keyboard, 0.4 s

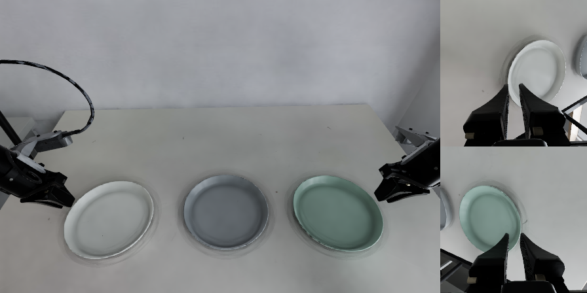R 325 443 298, -33 94 4, 94 33 11, 22. L -326 446 294, 35 93 9, 93 -33 -12, 21. Camera 507, -1 71 71, 100 2 0

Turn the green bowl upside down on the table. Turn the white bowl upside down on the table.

R> x1 L> a1 r1
